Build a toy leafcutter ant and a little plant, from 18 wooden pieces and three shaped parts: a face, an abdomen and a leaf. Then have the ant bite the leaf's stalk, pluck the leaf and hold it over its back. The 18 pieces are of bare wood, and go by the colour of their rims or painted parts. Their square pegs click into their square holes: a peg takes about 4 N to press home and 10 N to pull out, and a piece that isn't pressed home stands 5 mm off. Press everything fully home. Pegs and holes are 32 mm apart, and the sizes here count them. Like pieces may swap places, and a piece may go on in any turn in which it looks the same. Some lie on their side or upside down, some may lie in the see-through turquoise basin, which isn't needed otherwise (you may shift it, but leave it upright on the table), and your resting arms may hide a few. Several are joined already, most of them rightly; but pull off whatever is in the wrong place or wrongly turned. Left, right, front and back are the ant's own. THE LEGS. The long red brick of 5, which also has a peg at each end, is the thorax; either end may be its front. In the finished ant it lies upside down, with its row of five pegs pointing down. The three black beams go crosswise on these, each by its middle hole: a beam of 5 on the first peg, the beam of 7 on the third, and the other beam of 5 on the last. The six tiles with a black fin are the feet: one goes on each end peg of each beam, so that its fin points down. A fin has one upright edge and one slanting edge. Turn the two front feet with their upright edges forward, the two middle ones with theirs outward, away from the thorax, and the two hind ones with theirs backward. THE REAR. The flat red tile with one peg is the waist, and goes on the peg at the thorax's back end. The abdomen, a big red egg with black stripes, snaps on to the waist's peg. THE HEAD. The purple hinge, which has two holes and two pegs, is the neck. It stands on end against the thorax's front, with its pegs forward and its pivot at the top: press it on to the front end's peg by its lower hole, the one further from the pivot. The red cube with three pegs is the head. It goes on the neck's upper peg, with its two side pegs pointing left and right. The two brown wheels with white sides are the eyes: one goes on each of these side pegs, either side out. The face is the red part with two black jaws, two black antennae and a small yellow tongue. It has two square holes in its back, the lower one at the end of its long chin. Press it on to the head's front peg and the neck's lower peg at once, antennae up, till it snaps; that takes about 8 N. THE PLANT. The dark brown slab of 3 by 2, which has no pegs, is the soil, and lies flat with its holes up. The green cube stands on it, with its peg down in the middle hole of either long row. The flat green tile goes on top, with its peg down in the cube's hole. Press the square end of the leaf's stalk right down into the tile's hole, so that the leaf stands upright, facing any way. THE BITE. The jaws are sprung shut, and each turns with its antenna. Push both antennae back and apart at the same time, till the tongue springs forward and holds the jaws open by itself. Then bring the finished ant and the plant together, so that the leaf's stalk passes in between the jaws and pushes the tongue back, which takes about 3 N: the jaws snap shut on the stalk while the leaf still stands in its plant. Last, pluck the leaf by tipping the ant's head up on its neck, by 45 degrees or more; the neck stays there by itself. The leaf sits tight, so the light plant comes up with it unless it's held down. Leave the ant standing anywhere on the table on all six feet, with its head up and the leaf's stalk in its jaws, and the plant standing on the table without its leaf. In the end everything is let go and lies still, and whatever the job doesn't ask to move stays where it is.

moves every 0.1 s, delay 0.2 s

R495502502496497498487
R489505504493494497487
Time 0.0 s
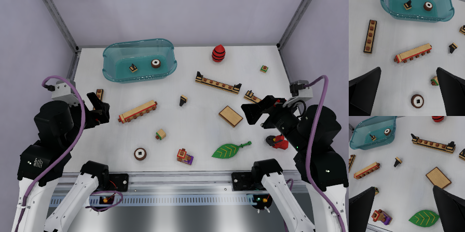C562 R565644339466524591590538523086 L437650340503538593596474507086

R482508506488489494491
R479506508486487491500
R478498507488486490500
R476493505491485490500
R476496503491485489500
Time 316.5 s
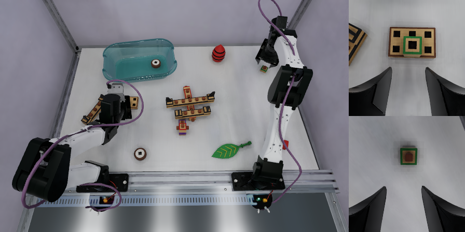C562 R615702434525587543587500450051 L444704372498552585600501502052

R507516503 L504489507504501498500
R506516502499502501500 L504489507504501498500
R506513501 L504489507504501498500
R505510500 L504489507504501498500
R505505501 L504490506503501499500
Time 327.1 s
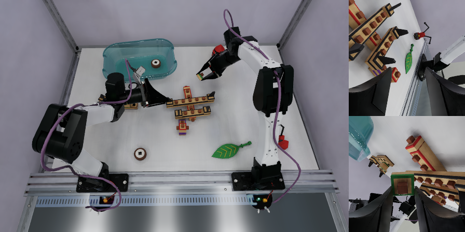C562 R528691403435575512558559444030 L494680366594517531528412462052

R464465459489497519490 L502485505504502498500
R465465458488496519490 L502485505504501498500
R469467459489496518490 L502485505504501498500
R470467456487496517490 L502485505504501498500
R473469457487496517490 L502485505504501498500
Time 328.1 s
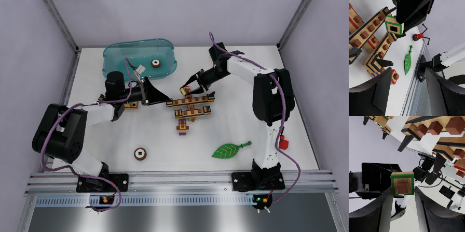C562 R510685380418556488547555431030 L495678367594515531527413460052

R490477474492497510490 L500496500
R490477476493497509490 L500497500
R491477478494498509490 L500498500
R492477479494498508490 L500498500
R493478479494498508490 L500498500
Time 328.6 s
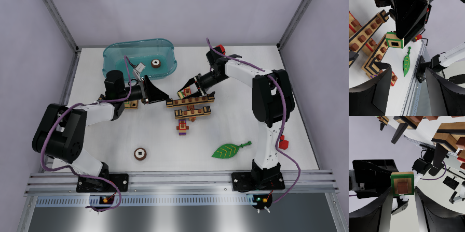C562 R508684375416551483546551427030 L495677367594514531526413459052

R493478480494498508490
R494479482495498507490
R495479485496498507490
R496479487498498506490
R497479488498498506490
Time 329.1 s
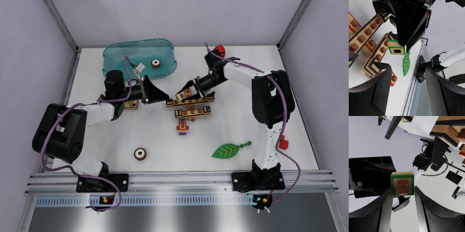C562 R507684372415549480545549425030 L495676367594513530526413458052

R497480488498498506490
R497479488498498506490
R497480488498498506490
R497480488498498506490
R497480488499499505490
R498480488499499505490
R498480488499499505490
R498481488498498505490
R498482488498498505490
R498482488498498505490
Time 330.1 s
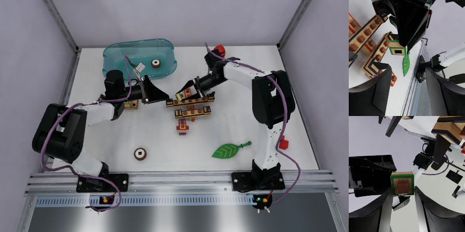C562 R507683372414548480545549425030 L495676367594513530526413458052

R498482488498498505490
R498482488498498505490
R498482488498498505490
R498482488498498505490
R498482488498498505490
R498484489498499504490
R498487490498499503490
R499494494497500502490
R500499497497500501490
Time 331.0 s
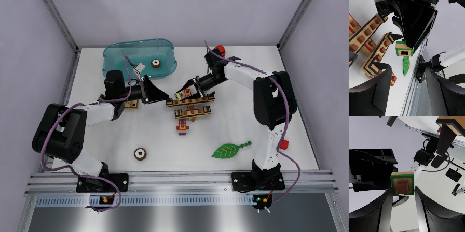C562 R506678370413545479544552427031 L495676367594513530526413458052

R500502498497500500490
R500502499
R500503499
R500503499 L508501501
R500503499 L515503501
R500503499 L519504502
R500503499 L519507502
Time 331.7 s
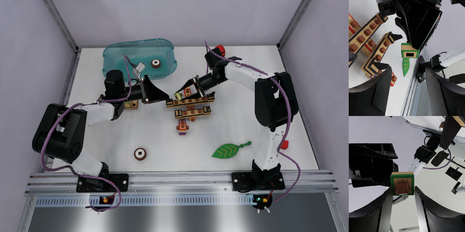C562 R506678369413544479544552426031 L495675368594513530525413457052

R500503499 L516510504
R501503499 L513510505
R500503499 L512509505
R500503499 L512509505499498501500
R500503499 L511509504
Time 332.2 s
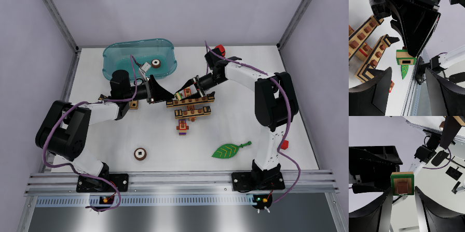C562 R506677369413544479544552426031 L501676368595512529524413457052

R500503500 L511508504
R500503499 L510508504
R500503499 L508508504
R500503499 L506508503
R500503500 L504508503
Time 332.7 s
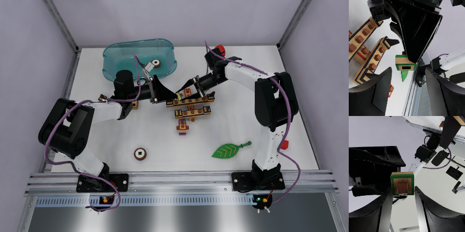C562 R506678369413544479544551426031 L504676368595512529524413456052

R500502500 L504508502
R500502500 L504508502
R500502500 L504508502
R500502500 L504508502
R500502500 L504508502
R500502500 L503508502
R500502500 L503507501
L501504501
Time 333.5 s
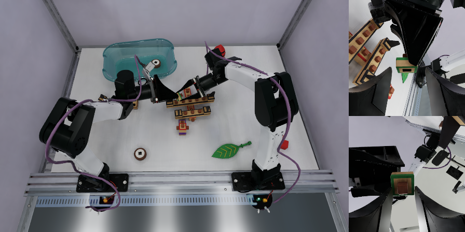C562 R506678369413544479544551426031 L504677369595512530525413457052

R500502500 L501502501
R500502500 L501502500
R500502500 L501502500
L501502500
L501502500
L501502500
L501502500
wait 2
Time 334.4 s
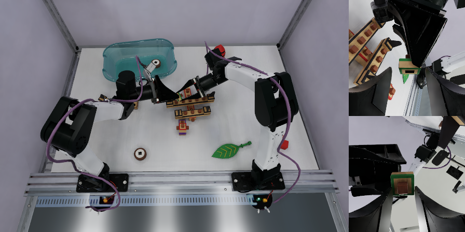C562 R506678369413544478544551426031 L505678369594513530526413458052

hold
hold
hold
L500500499500500500466
L500500499500501500466
L500500499500501500475
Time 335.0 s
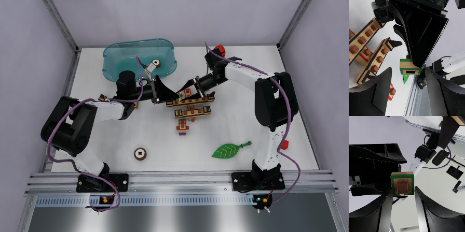C562 R506678369413544478544551426031 L505678369594513531526413458043

L499502500500500501488
L499502501500500501488
L499502501500500501488
R500500501500500500522 L499501501
R500500501500500500522 L499502501
R500500500500500500519 L499502501
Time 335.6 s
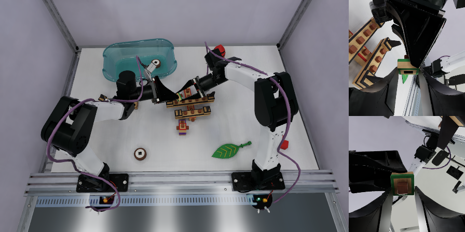C562 R506678369413544478544550425032 L505678369595513530525413458031

L499501501
hold
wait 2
R508486501502500501500
R516473501504501502500
R519467502505501502500 L499502500
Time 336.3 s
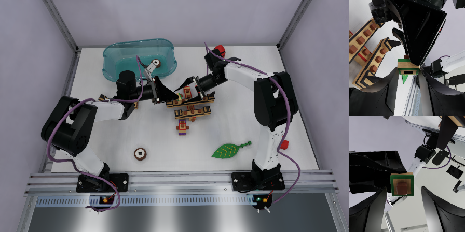C562 R506678369413544478544550425051 L505678369595513530525413458031

R526458503507500502500 L499502499
R531450504508500502500
R525444501507499502500 L495502506497497501490
R518443497504499501500 L491502513493494502490
R509455493504498501500 L485503520487491503490
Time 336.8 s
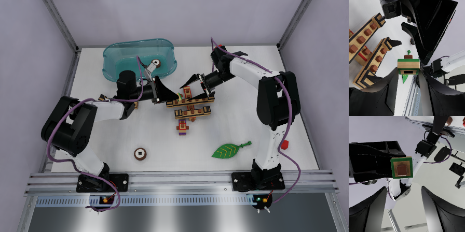C562 R514670371413544478543547423051 L505679369594514530526412459031

R506466493504498501500 L480503527482488504490
R505478493504498501500 L476500530479486504490
R504481495505499501500 L476497530478485503490
R503481498507499501500 L475499525477485503490
R502482499508499502500 L473503521475485503490
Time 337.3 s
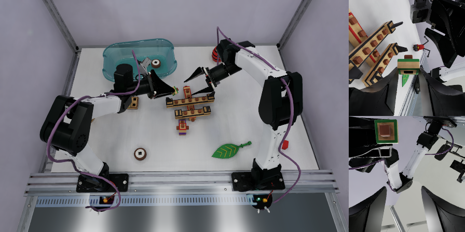C562 R515664369413544475544544422051 L499677378590522539533409475031

R502482500508499502500 L471505517474485503490
R502482500508499502500 L470505515474484502490
R503482500508500502500 L469504512474484502490
R503482501508500502500 L469504510474484502490
R503482501508500502500 L469504508475484501490
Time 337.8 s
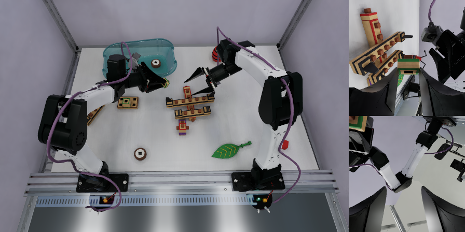C562 R515664369414544475544544422051 L489678387581536547538408505031

R502482500508499502500 L468504507475484501490
R502482499508499502500 L468507504475483501490
R502482499508499502500 L467507502475483501490
R503482500508500502500 L467509500475483501490
R503482501508500502500 L467511498474483500490
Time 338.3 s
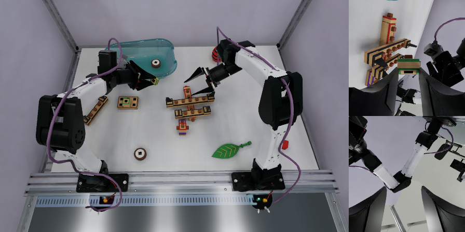C562 R515664369414544475544544422051 L478679391571551550536414536031

R502482500508500502500 L467512497475483500490
R502482500508499502500 L467514496474483500490
R502482499508499502500 L468516494474483500490
R503482500508500502500 L468517492474483499490
R503482500508500502500 L468517489474482499490
